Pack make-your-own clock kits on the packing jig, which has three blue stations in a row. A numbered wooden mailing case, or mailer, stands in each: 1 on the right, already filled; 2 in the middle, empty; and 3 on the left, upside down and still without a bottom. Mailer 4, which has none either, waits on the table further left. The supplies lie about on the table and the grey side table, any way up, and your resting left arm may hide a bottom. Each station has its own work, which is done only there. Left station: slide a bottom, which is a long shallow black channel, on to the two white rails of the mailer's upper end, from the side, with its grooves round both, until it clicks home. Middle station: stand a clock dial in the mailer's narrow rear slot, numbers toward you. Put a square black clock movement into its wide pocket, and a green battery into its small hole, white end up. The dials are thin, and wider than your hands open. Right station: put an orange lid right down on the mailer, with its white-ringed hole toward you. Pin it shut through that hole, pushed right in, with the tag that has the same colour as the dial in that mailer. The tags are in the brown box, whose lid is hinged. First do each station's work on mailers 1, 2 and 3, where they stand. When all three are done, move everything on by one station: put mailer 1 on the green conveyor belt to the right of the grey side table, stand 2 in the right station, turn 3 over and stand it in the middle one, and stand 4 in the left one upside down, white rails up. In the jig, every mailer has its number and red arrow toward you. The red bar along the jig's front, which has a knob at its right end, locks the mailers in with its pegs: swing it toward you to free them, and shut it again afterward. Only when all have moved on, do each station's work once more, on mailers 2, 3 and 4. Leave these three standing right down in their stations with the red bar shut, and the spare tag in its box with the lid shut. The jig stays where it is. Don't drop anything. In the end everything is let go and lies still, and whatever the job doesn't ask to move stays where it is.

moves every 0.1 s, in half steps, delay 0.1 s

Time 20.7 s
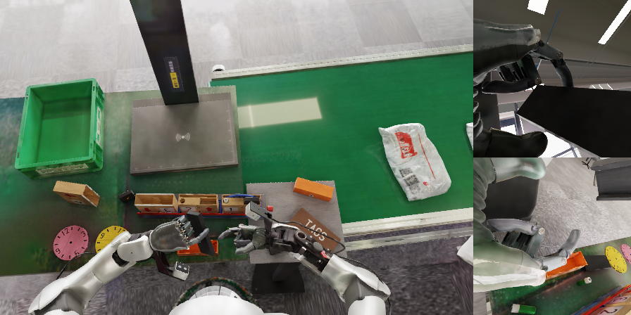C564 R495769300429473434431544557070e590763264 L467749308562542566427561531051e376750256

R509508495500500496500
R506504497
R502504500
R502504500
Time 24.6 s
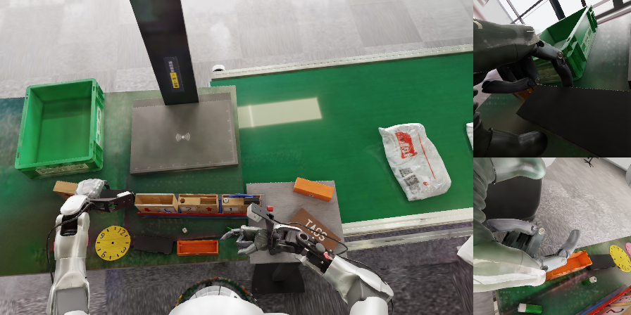C564 R496769300429475435432545557070e591763263 L380790346500600500499500400051e381754257

L504510496
hold
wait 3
L502498498502498500490
L504496498
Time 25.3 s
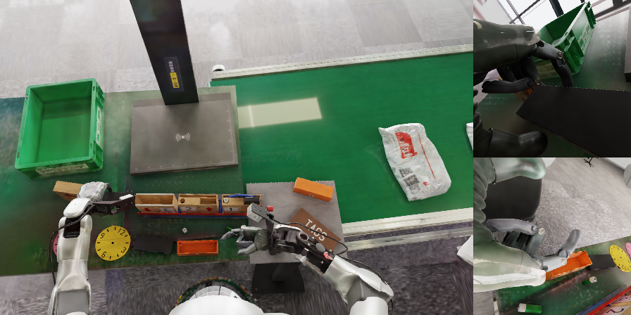C564 R496770300429475435432545557070e591763263 L380792345500600500499500400051e382755255

L508498497
L510500499
L510500499
L508500499
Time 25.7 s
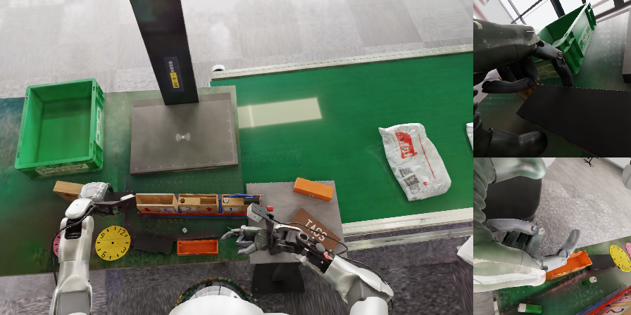C564 R496770300429475435432545557070e591763263 L382792345500600501500501400051e383756255

L508500499
L508500499
L510500499
L508500499
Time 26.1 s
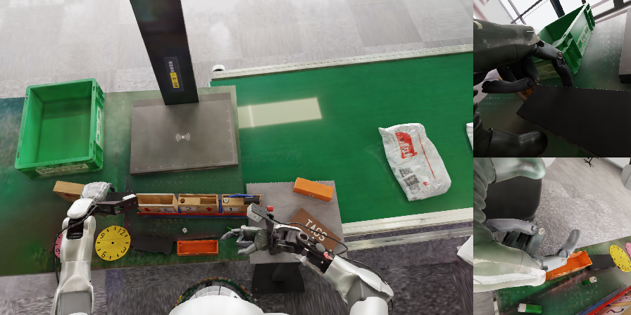C564 R496770300429475435432545557070e591763263 L384792345500600501500501400051e383756255

L508500499
L510500499
L512500499
L508500499
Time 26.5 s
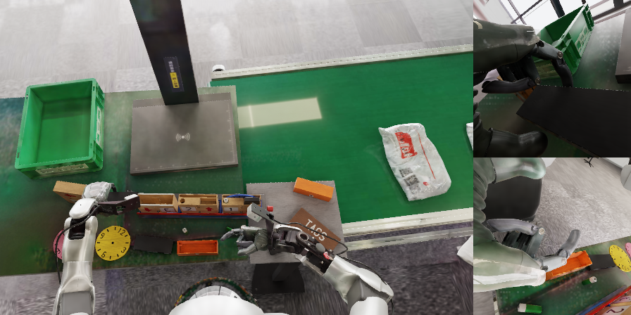C564 R496770300429475435432545557070e591763263 L385791345500600501500501400051e384757255

L504502498
hold
hold
hold
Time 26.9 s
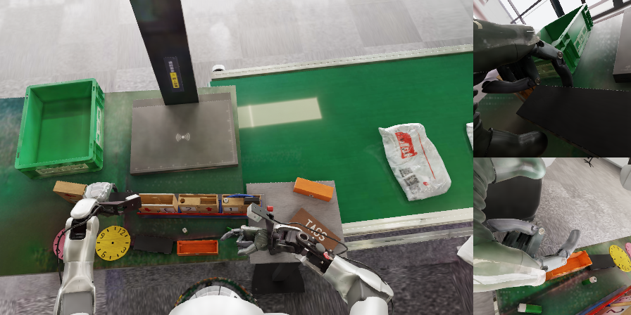C564 R496770300429475435432545557070e591763263 L386792345500600501500501400051e385757255

hold
L512500501
L524500499
L532500498
L520500500
L520500500
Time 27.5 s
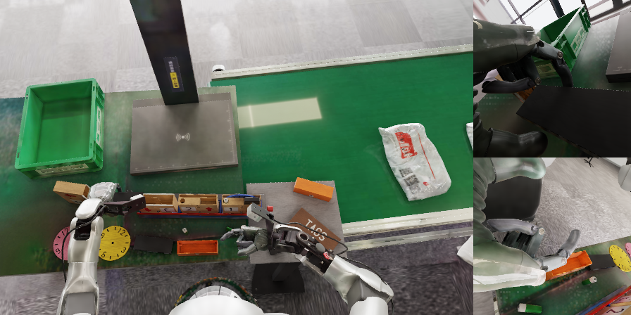C564 R496770300429475435432545557070e591763263 L391792345500600501500501400051e387758254

L524500499
L532502498
L532502498
L532500500
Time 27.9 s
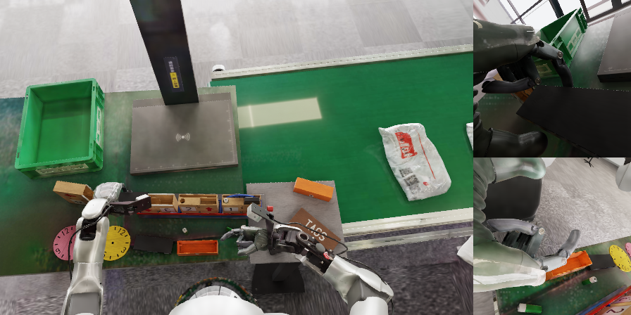C564 R496770300429475435432545557070e591763263 L395792345500600501500501400051e389759255

L532500500
L524500499
L524500499
L526500499
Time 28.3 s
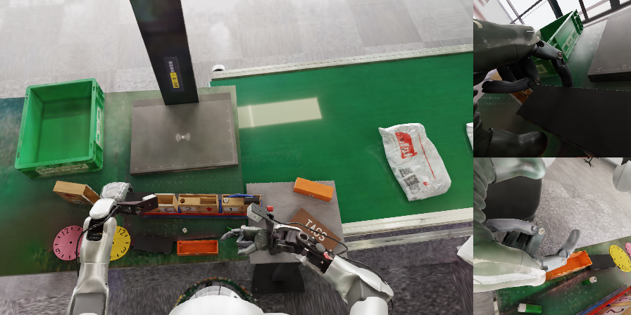C564 R496770300429475435432545557070e591763263 L400792345500600501500501400051e393761255

L532500498
L530500499
L528502499
L526500499
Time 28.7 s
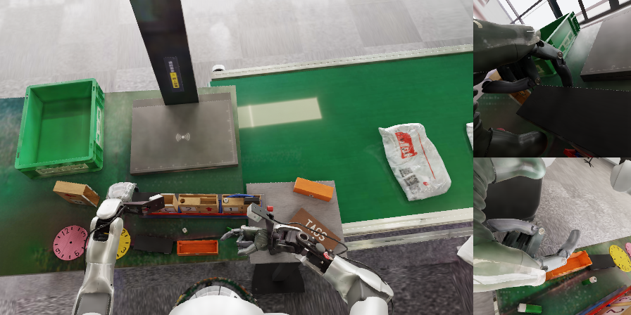C564 R496770300429475435432545557070e591763263 L406792345500600501500501400051e396762255

L524500499
L518500500
L516500500
L514500500
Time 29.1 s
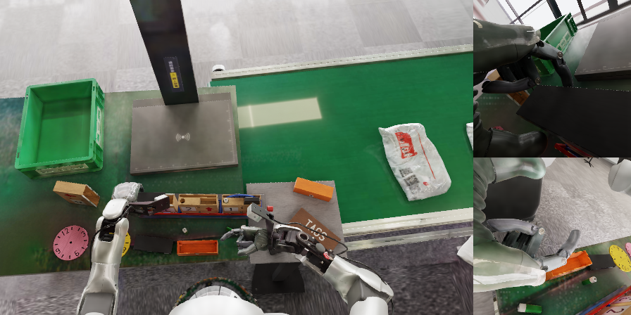C564 R496770300429475435432545557070e591763263 L410792345500600501500501400051e398763255

L516500500
L514500500
L514500498
L512500499
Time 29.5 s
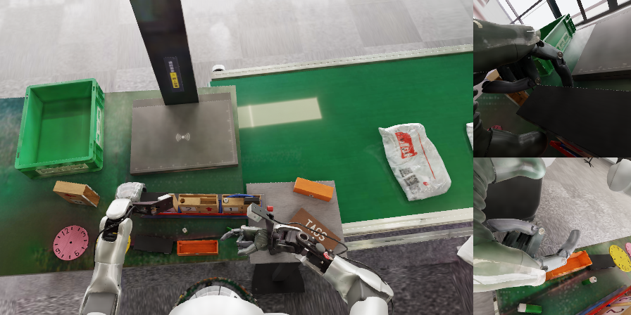C564 R496770300429475435432545557070e591763263 L413792345500600501500501400051e400763255

L512500499
L510500499
L510500501
L508502499
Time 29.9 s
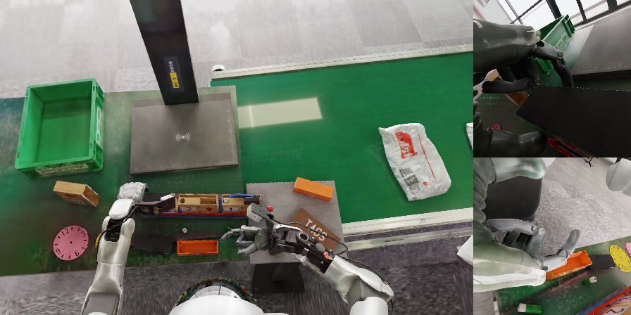C564 R496770300429475435432545557070e591763263 L415792345500600501500501400051e401763255

L510500499
L510500499
L512502499
L512502501
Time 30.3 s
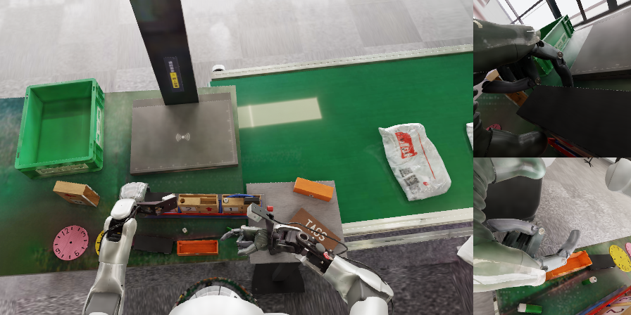C564 R496770300429475435432545557071e591763263 L417792345500600501500501400051e403764255

L510500501
L510500499
L506500499
L504500500
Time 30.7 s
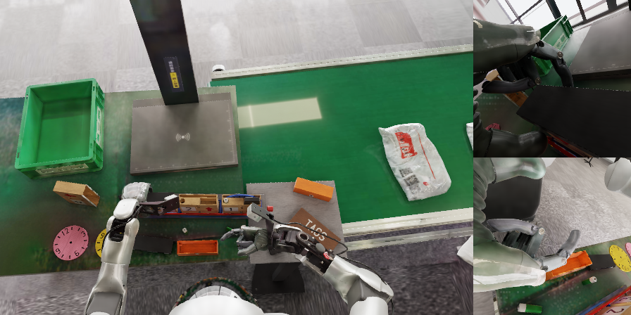C564 R496770300429475435432545557071e591763263 L418792345500600501500501400051e404764256

hold
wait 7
L502502500500502498528
L502502500500502498528
L502502500500500500522
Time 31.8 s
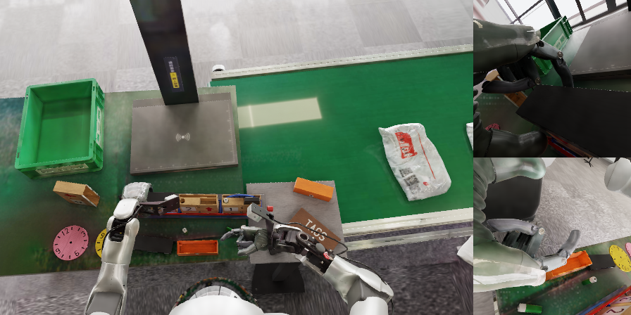C564 R496770300429475435432545557071e591763263 L419792345501600501499501400060e404764256

L492500501500498502506
L494500501
L494500501
L496500500
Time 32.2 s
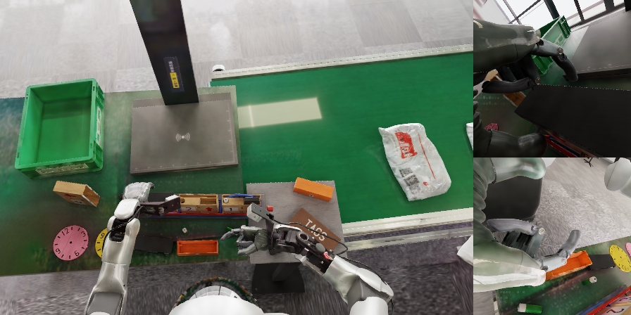C564 R496770300429475435432545557071e591763263 L419792345501600501499501400071e404764256

hold
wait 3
L498488500
L498476500
L500466502
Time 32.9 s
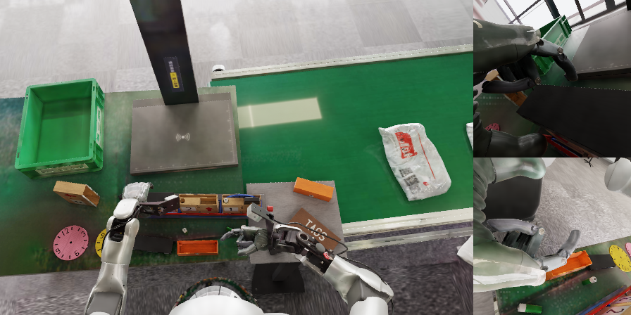C564 R496770300429475435432545557071e591763263 L418790344500600500499500400071e404764256

L500466502
L502468502
L502468500500502500500
L504478500
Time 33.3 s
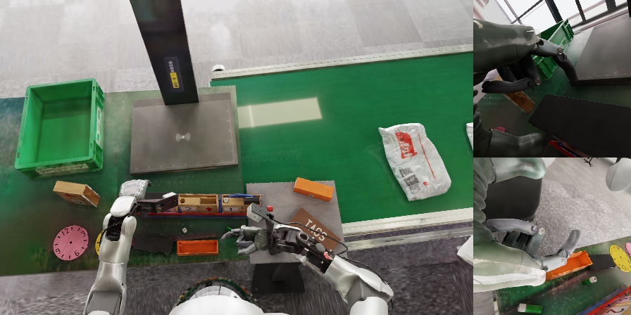C564 R496770300429475435432545557071e591763263 L418785344500600500499500400071e403763257

L500478502496506504470
L498474502493510509470
L498464504495512511486
L498466504493512511500
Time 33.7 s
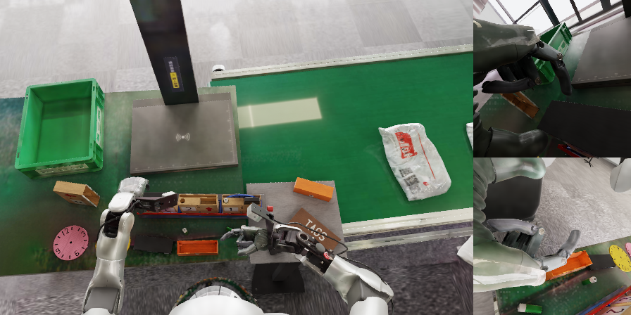C564 R496770300429475435432545557071e591763263 L418780344496600496495496400043e402761260

L498478502495508507500
L494478503496508504500
L490478501493510507500e466474520
L484472504493512509500e459468527
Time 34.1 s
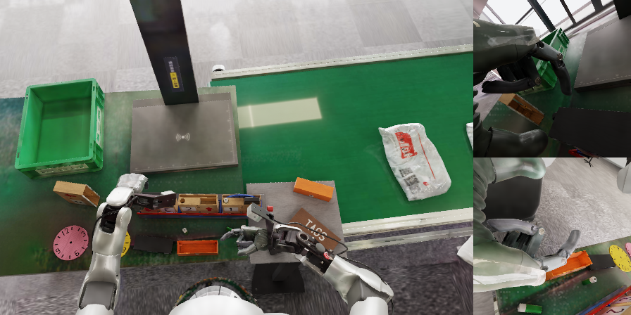C564 R496770300429475435432545557071e591763263 L417776345491599492489491401043e399757264

L478474505491512511500
L486480502495508509500
L484486500495508507500
L479492496493510505500
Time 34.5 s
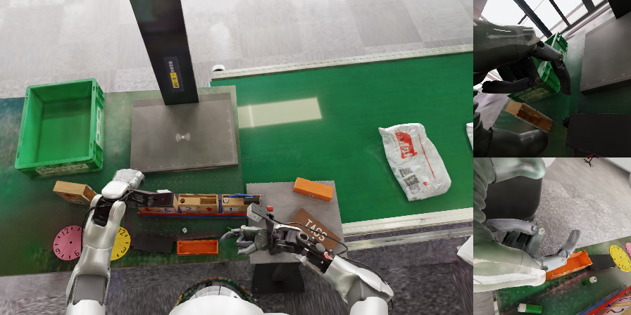C564 R496770300429475435432545557071e591763263 L413771345485598488482486403043e392752269

L470492497493510507500
L469492496493510507500e453464508
L469492496493510507500e451460508
L476494501497506506500
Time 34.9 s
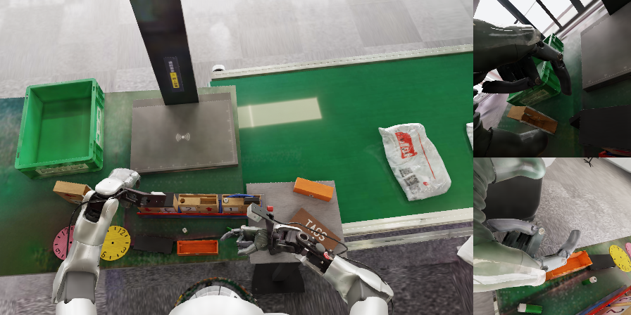C564 R496770300429475435432545557071e591763263 L407770344479597484475479405043e384746270

L481502496496504502500
L483510490494506503500
L475514489494508503500
L475514491494508503500e463472492
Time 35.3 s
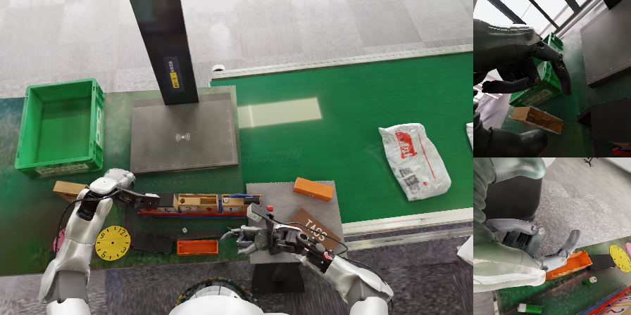C564 R496770300429475435432545557071e591763263 L404771343477596482472476407043e379742269

L473512489494506503500e463470492
L471510489496506504500
L475512489496506502500
L485510494
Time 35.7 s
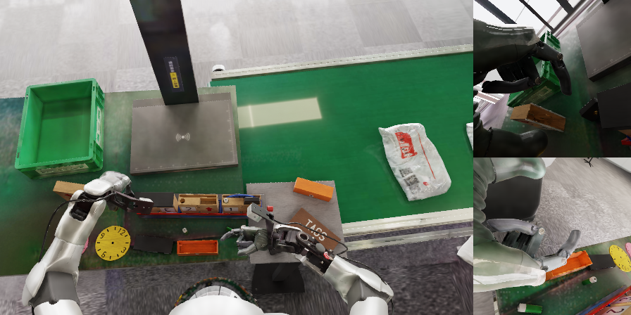C564 R496770300429475435432545557071e591763263 L399773341475595481468473409043e373738268

L487512493496504500500
L487518489496506500500e479482492
L480520486498504500500e477482489
L478520486498504500500
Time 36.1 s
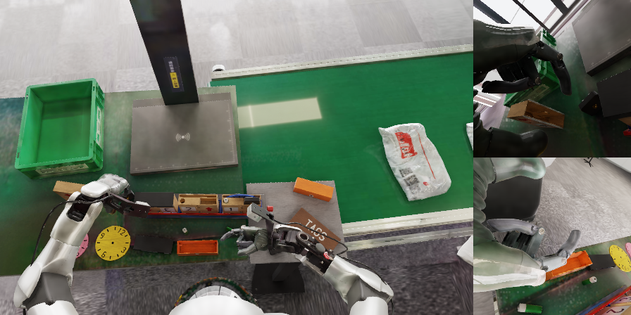C564 R496770300429475435432545557071e591763263 L395776339474595480465471411043e370735266

L482522486496506500500
L482524486496506500500
L482522486496504498500
L487516489
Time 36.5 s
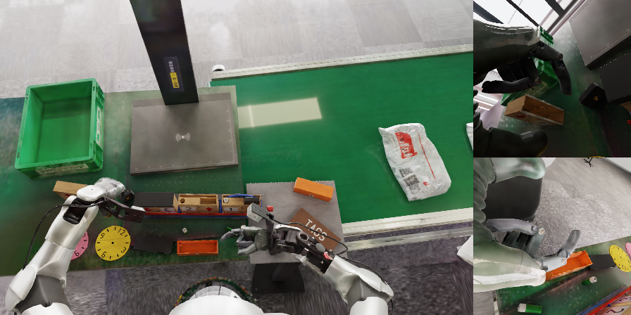C564 R496770300429475435432545557071e591763263 L392780337474594479462470412043e367734264

L491518489498502500500
L490522487498504498500
L488528483496504498500
L486526485498504498500
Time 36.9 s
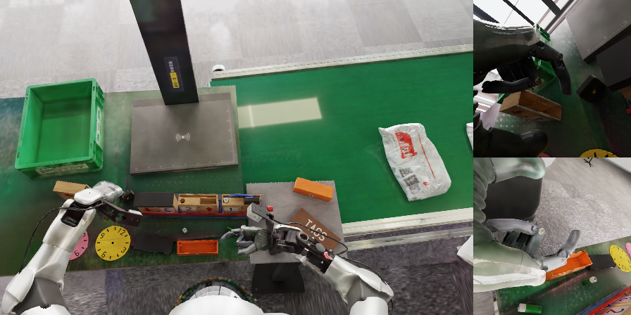C564 R496770300429475435432545557071e591763263 L390784335475594478460469414043e365734262

L488526485498504498500
L486528485498504498500
L486528485498504496500
L490520487
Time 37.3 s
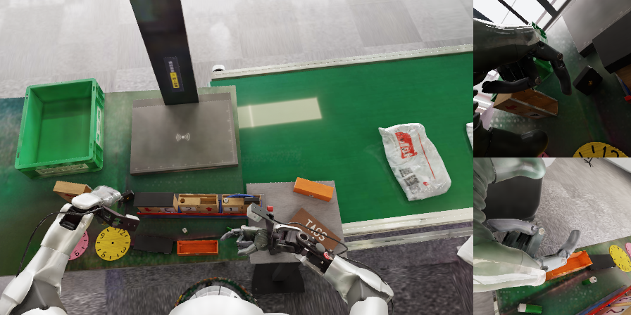C564 R496770300429475435432545557071e591763263 L388788333476595479457470415043e364734260

L493520489498502498500
L495524489498504496500
L490530487498504496500
L490530487500504496500
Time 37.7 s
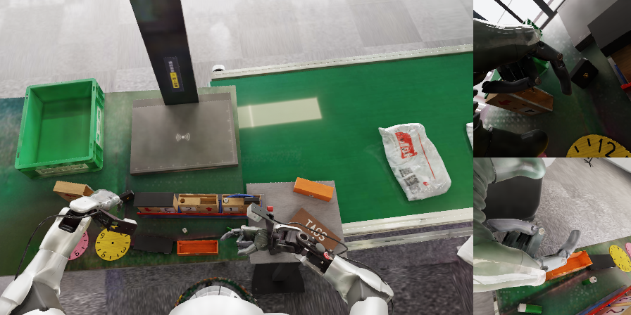C564 R496770300429475435432545557071e591763263 L386793331478595478455470416043e364735258

L492530487
L492528487498502496500
L494526487498504496500
L495522491
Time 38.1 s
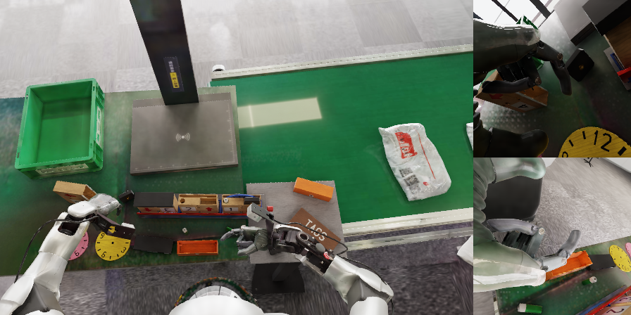C564 R496770300429475435432545557071e591763263 L384798329480596479452472417043e364736257

L499520492500502496500
L502520496
L504522496500502496500
L504520496
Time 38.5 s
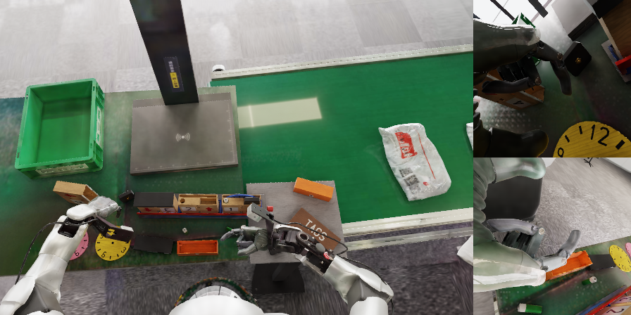C564 R496770300429475435432545557071e591763263 L383801328482596479451473417043e364737256

L503518494500502496500
L504518496e501496506
L504516496498502496500e501494508
L498510498
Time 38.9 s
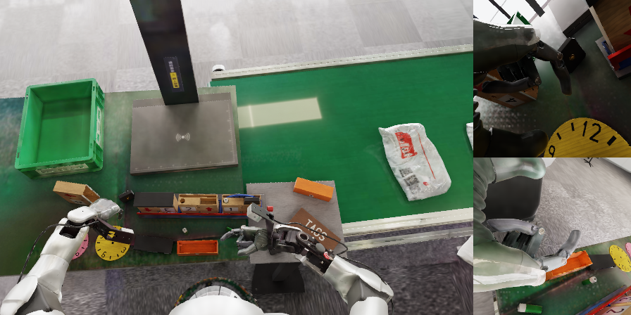C564 R496770300429475435432545557071e591763263 L383805327484597480449474418043e365738257

L500510500500502498500
L504512498
L504512498
L504512498500502498500
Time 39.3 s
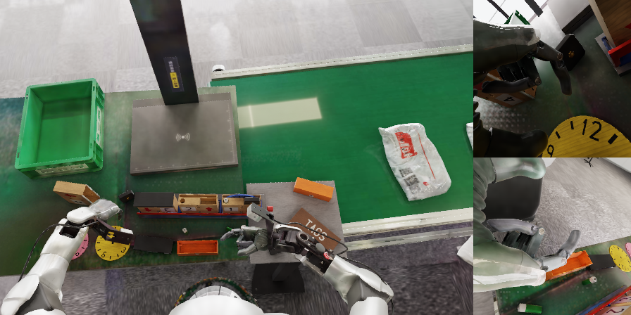C564 R496770300429475435432545557071e591763263 L382807327484597480449475418043e365738257

L506512497
L506512495500502496500
L504512496
L504514496
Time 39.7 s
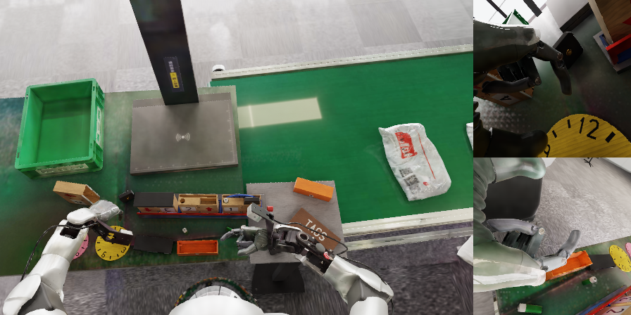C564 R496770300429475435432545557071e591763263 L382809327486597480448476418043e366738258

L504514498e501494508
L506510497500502498500e499492508
hold
hold
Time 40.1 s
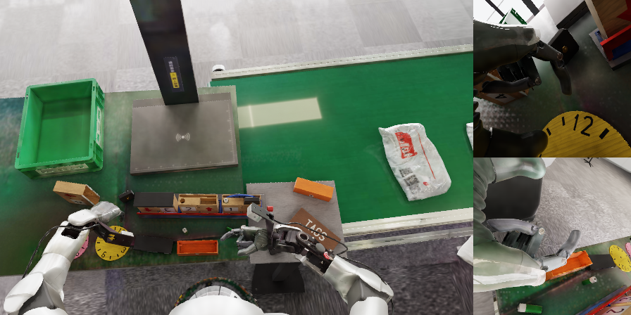C564 R496770300429475435432545557071e591763263 L383810326487597480447476419043e366738258

hold
hold
L498512498
L494524497
L497532494
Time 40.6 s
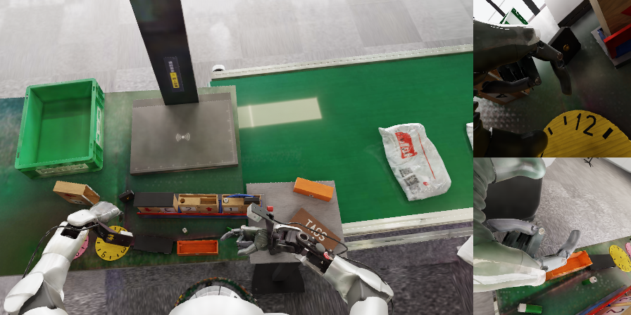C564 R496770300429475435432545557071e591763263 L382812326487597481447477418043e366738259

L501522494
L505514493
L504514496
L500512486
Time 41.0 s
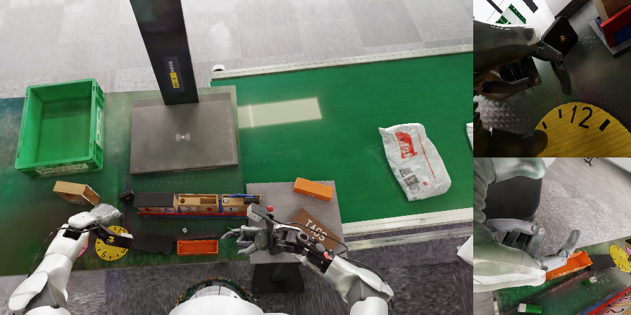C564 R496770300429475435432545557071e591763263 L381816326487597481447476418043e367740258

L499506476
L493502471
L491500471e478484482
L493500471e480484484
